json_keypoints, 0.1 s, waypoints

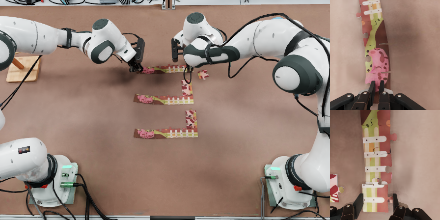R 552 -101 14, -1 0 -100, 100 4 -1, 54. L 540 158 16, -3 -37 -93, -100 9 0, 12. Camera -87 6 1038, 35 2 -94, 1 -100 -2
{"right": {"points": [553.1, -100.5, 134.0, 514.9, -102.3, 14.4, 588.9, -99.6, 13.7]}, "left": {"points": [543.9, 202.8, 127.3, 524.2, 159.8, 15.8, 555.9, 157.1, 15.8]}}

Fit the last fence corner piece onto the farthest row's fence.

{"right": {"points": [555.4, -101.1, 132.6, 523.4, -102.7, 12.8, 585.8, -100.9, 12.4]}, "left": {"points": [541.4, 203.1, 123.6, 522.5, 160.9, 11.7, 554.1, 158.6, 11.7]}}
